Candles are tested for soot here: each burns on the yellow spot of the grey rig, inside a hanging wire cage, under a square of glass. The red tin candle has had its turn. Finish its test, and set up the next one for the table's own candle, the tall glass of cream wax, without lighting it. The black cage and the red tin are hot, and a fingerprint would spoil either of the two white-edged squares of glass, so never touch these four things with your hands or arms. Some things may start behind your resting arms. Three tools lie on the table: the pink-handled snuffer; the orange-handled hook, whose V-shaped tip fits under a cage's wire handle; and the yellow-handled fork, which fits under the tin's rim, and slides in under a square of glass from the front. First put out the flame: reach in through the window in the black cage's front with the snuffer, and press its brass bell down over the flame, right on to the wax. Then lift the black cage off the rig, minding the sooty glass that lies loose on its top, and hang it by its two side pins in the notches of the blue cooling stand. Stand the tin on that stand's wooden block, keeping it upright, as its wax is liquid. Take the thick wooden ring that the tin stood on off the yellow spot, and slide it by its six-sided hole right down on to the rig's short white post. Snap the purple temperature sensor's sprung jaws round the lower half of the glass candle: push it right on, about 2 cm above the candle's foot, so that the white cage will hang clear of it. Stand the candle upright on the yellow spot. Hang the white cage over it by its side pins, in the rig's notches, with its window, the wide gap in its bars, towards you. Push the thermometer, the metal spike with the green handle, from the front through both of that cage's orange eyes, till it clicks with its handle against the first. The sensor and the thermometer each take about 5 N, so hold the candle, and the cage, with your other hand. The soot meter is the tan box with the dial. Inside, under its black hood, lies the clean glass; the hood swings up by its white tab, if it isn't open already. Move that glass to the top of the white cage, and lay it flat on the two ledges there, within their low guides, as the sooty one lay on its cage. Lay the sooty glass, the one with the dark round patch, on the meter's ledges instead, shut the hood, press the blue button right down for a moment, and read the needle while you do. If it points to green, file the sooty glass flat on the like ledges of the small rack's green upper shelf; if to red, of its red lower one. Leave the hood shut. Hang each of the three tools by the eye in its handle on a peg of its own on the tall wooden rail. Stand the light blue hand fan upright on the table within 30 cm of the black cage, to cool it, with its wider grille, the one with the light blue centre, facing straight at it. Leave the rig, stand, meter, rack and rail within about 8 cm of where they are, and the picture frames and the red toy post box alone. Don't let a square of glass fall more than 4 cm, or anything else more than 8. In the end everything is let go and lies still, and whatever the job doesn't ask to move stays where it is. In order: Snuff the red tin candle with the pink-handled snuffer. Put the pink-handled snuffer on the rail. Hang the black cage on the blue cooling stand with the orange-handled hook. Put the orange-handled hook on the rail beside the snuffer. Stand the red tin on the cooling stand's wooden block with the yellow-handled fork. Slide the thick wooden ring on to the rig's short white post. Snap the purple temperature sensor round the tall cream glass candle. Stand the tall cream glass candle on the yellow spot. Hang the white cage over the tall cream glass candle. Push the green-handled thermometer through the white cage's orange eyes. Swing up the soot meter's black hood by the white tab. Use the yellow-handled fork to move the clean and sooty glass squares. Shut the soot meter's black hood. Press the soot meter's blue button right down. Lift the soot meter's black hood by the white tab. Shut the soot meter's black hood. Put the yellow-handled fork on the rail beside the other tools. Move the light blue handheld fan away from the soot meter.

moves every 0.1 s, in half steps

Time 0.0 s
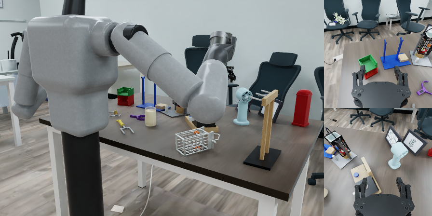C514 R564544539524555580595503469072e527536416 L431544631573527563564504423073e359569526

L497506497500502500460
L495514491499504502460
L485532483496506505473
L478546475496510505492
L471556471495512507500
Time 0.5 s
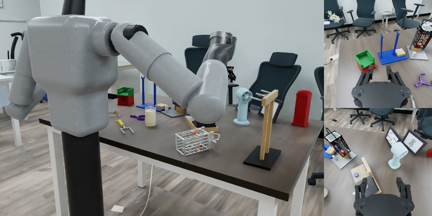C514 R564544539524555580595503469072e527536416 L428551627577529557559504419034e355568522

L468562467494512508500
L471556471494510508500
L471558471492510508500
L473560467495514507500
L470562468495514507500
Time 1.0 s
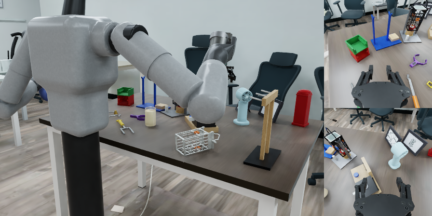C514 R564544539524555580595503469072e527536416 L422565618581536546548504413034e347564514

L468564467492512508500
L469562465494512508500
L469562465494512508500
L468562467492512508500
L471556471495512507500
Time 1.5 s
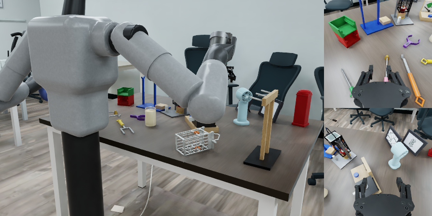C514 R564544539524555580595503469072e527536416 L415580609583543535537503407034e341559509

L476548475495510507500
L484534482496506505500e472478499
L487528486498506504500e471478501
L487528484498506506500
L491524485497506503500
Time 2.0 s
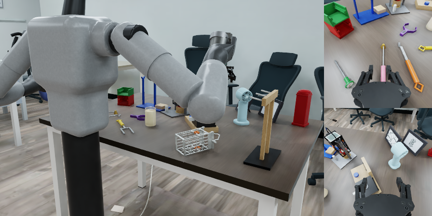C514 R564544539524555580595503469072e527536416 L411588605583547529532502405034e336555508

L494518489
L493516491497504501500
L495514491e479482504
L494514493499502502500e476480505
L493518491498504504500
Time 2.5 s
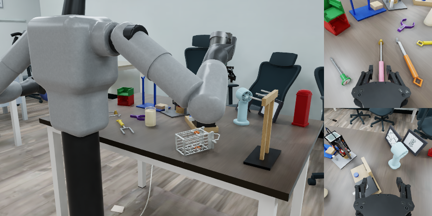C514 R564544539524555580595503469072e527536416 L410591603584548526529501404034e333553509

L495514491
L498508495
L500504496
hold
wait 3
L504506500
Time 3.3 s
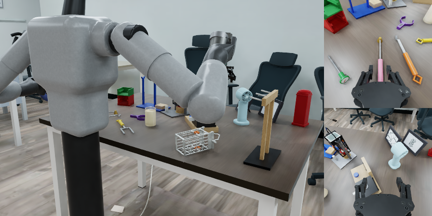C514 R564544539524555580595503469072e527536416 L409592602584549525528501404034e333552509

L508508501
L516516504
L519520506
L514514504e498500510
L513512505e498500510
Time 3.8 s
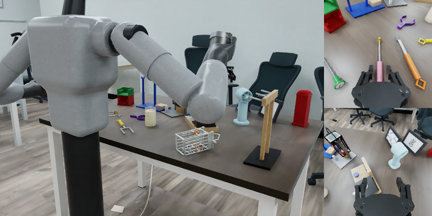C514 R564544539524555580595503469072e527536416 L413596603584548525528501404034e334553510

L514514504
L514512504
L511510505
L507506505
L507506505
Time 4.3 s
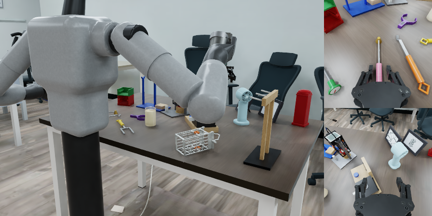C514 R564544539524555580595503469072e527536416 L415599603584549525528501404034e334554511

L507508505
L507508503
L505506504
L505504504
L503502503500498500467
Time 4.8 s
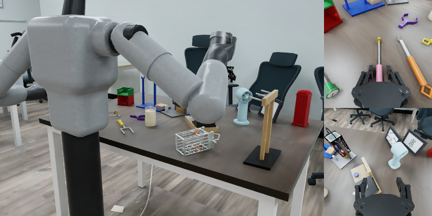C514 R564544539524555580595503469072e527536416 L417600604584548525528501404027e335555512

L501502503498498499467
L499500502498500499480
L499500502500500500488
L499500502499500502488
L499500502499500502488
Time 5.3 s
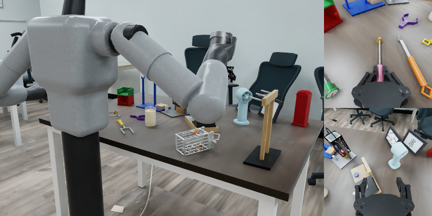C514 R564544539524555580595503469072e527536416 L417600604584549525528500404014e335555512

hold
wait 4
L500496500
L500490500
L504478500
L508466501498500499490
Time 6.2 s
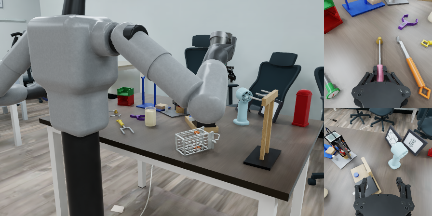C514 R564544539524555580595503469072e527536416 L417598603583550524528499404014e335555513

L526460500493502497490
L543456496490502498490
L563462494486504498490
L572468493481506499490
L562474498486504498490
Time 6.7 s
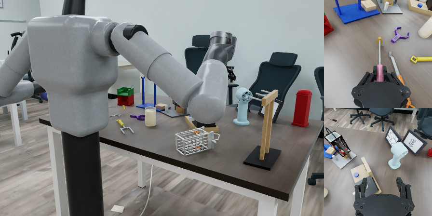C514 R564544539524555580595503469072e527536416 L430591602584553515527485405014e337557521

L562476498488502497490
L570482493486502498490
L576480491486504498490
L577478493490502498490
L576480495494498498490
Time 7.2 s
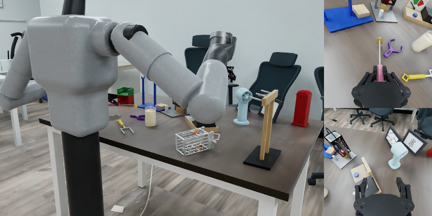C514 R564544539524555580595503469072e527536416 L446587601583555509527474407014e345562530

L576480491496496498490
L576478489503494499490
L578476489507492499490
L578476485509492499490
L578476485512492498490
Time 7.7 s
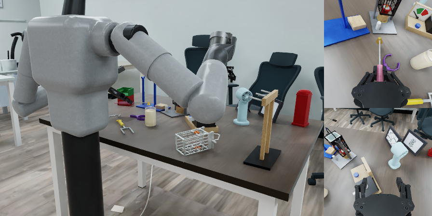C514 R564544539524555580595503469072e527536416 L464584599581556518535479409014e359568531

L578476485513490499490
L578478485515488500490
L579476483515490500490
L572480483511492500490e556512491
L562480487509492499490
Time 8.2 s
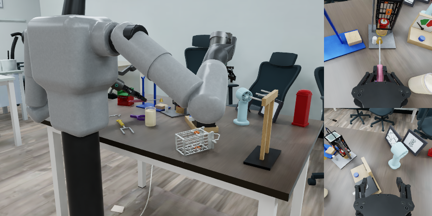C514 R564544539524555580595503469072e527536416 L481580597576555535546492411014e374573527

L543488490507496499490
L537492490505496498490
L530492495506496500490
L530490491504498500490e518500503
L523492497503496499490
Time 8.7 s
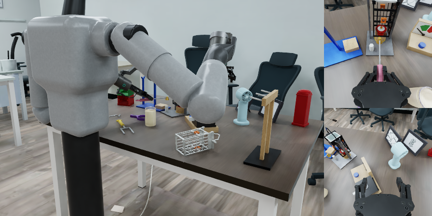C514 R564544539524555580595503469072e527536416 L489579596574553541550498413014e380574526

L521496496503498499490
L517496496
L517494496503498499490
L516494498
L519496495503498499490e503498514
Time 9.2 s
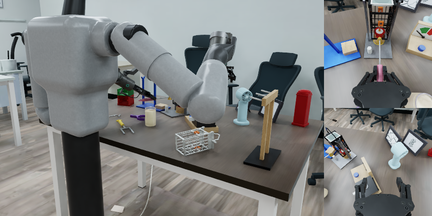C514 R564544539524555580595503469072e527536416 L493578595573553544552500414014e383574526

L512496498e496498514
L505498498
hold
hold
hold
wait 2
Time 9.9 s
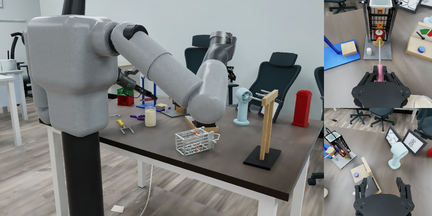C514 R564544539524555580595503469072e527536416 L494578595573552544552501414014e383574527

hold
L506498502
L508500506
L520500510
L531498515
L539496521e525492539
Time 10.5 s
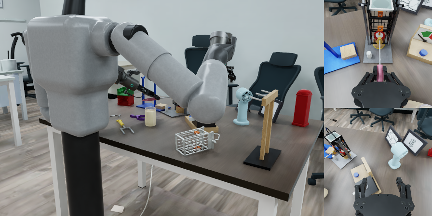C514 R564544539524555580595503469072e527536416 L498578598573552544552500414014e387573530

L544498525e527490544
L541500526
L536500522
L524498510
L515504506
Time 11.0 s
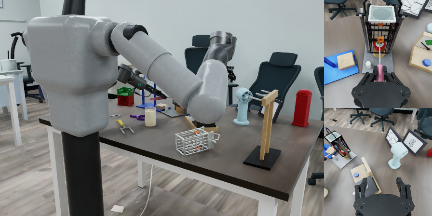C514 R564544539524555580595503469072e527536416 L506578603573552545552501415014e392571537

L515508506e499494523
L512512503e492494525
L503514503
L500510500
L498510499
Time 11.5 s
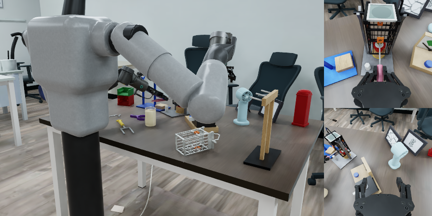C514 R564544539524555580595503469072e527536416 L508581604573552545552501414014e391570540

L498514499
L499514497e488498512
L501514498e487496514
L500510500
L500508500
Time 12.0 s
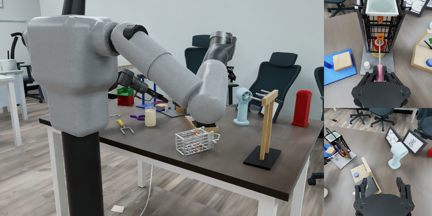C514 R564544539524555580595503469072e527536416 L508583604573552544552500414014e390570542

L500506500
L498506499
L499504497
hold
hold
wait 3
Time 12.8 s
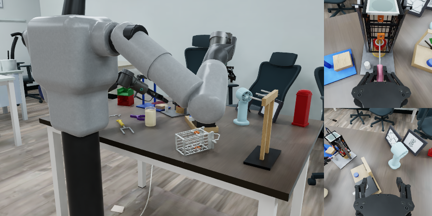C514 R564544539524555580595503469072e527536415 L508584604573552545552501415014e389570542

R497502503501500498460 L501500498
R496506505502498494460 L501498498
R489514511503496488473e499474478 L501490498
R481522514504494484492e497474475 L500484500
R475532518506492476500 L496476498e494496515
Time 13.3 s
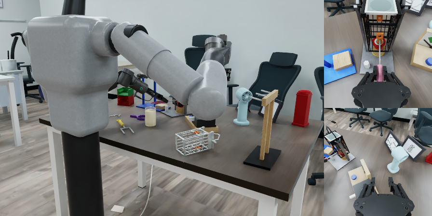C514 R563545541528549583596493471034e527533412 L507583603573553544552500414014e389570542

R468538524507490473500 L491470496e489496515
R461542527507488473500 L480470491
R458544528506488470500 L470474483
R453544528507490468500 L457484478500502500490
R448542530507490468500 L452488475
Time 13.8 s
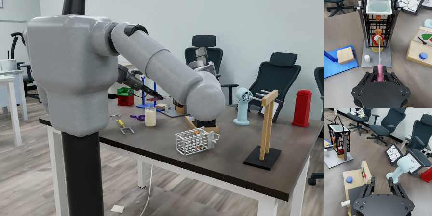C514 R554554549533532588591466478034e525534411 L500578598573553543551501414014e383570542

R443538532504490469500 L459490474501508503490
R443536532504492469500 L466490473500514504490
R443534532505492467500 L482484481499518508490
R441536532505492467500 L494484482498524510490
R440536534505492467500 L507476488500528511490e489460582
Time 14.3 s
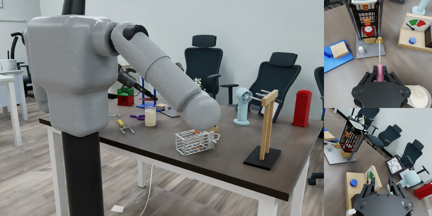C514 R540561557535517592577439481034e523542417 L495578590575560528535501406014e376567548

R440538534502492468500 L511478489501530513490e495450594
R443536532502492468500 L513478495503532514490
R447534532504494469500 L514480493500532515490
R454530526505494474500 L514480493500532515490
R460524522503494477500 L514480493498532514490
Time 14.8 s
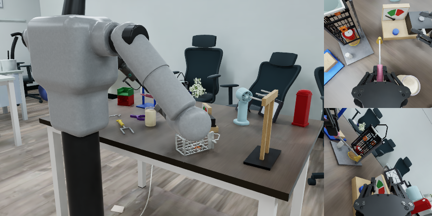C514 R527569564533503595558420483034e520552425 L498575584571571503504501400014e378552569

R473518517502496486500 L516480494500530515490
R482512512501498492500 L520478493502530516490e530406573
R493504506 L534476492503528519490e553400566
L541474500507526520490
L552472494507522518490
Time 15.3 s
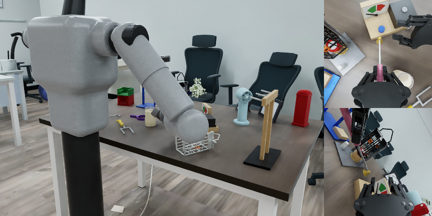C514 R524571566531501595554417483034e519554427 L504571580556582486478498402014e389531584

L554474496508514516490
L547478496505512513490
L529484499503506508490e541448506
L523486501504504506490e531454504
L525488502506504507490
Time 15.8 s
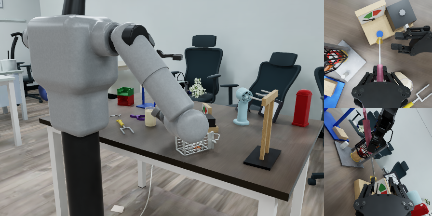C514 R524571566531501595554417483034e519554427 L512569579545588485471498404014e403517586

L527484498505504504490
L520488498503504503490
L518490499503504503490
L515490500e520464498
L516488498504502502490e519460497
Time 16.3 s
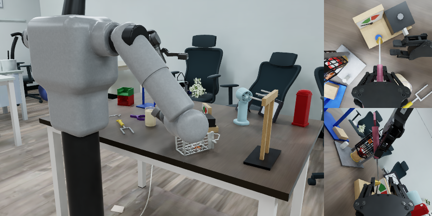C514 R524571566531501595554417483034e519554427 L516568578541590485469498405014e410511585

L516490504505502504490
L515490500
L510492502
L506494500
L505494498
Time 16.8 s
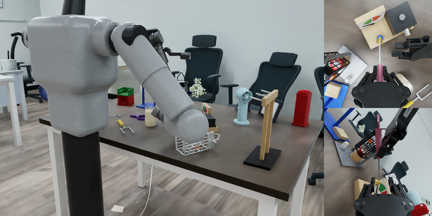C514 R524571566531501595554417483034e519554427 L518567578540591486468499405014e413508585

L505492498
L504494500
L504494500
L504494500
L504494500
L504494500
L503494499
L503496499
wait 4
R500502504
R502502510
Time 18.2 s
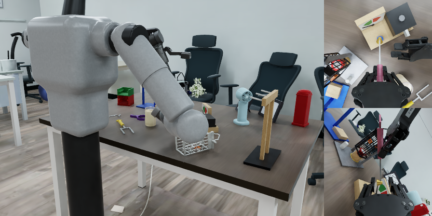C514 R524571567532501595553417483034e519554428 L518566578540591486468499405014e413507584

R507504520
R509504530
R507502520
R506502518
R505504519
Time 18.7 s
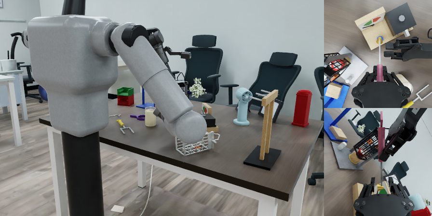C514 R526571572532501595553417483034e518556432 L518566578540591486468499405014e413507584

R507502520
R505502515
R503502508
R501502509
R502502512
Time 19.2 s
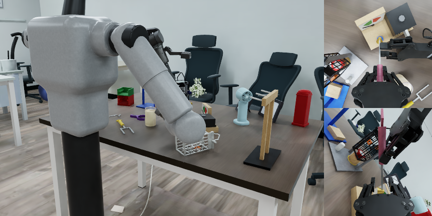C514 R527572576532501595553417483034e518558435 L519566578540591486468499405014e413507584

R503502512
R504502510
R501502509
R500502504497500501467
R499502502497500501467
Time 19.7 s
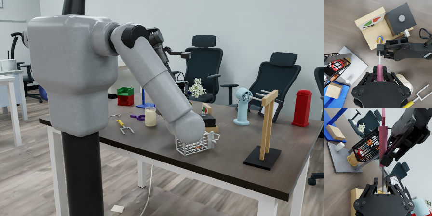C514 R528572578532501595553417483012e518558437 L518566578540591486468499405014e413507584

R500498500500500500480
hold
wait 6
L500500500502502501519
L500500500502502501519
L498502499499500502515
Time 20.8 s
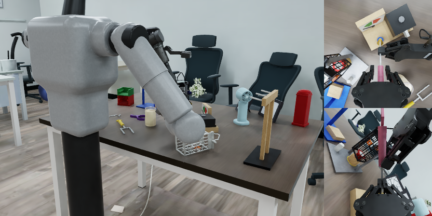C514 R527572578532501595553417483004e518558437 L519565578540590486467500406030e413507584

L496506500
L494506500
L494506498
L494506498
L494504498
L494502498
L489492500
L484480502
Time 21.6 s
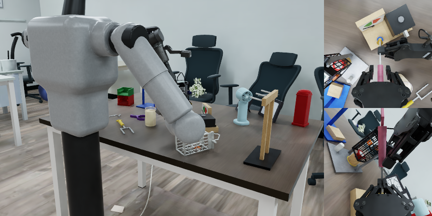C514 R527572578532501595553417483004e518558437 L518564579540591486467500406031e412506585

L470466509501498498500e466472514
L459456515502494496500e448472520
L448460526503490493500
L443462522500490489500
L453474515499492493500
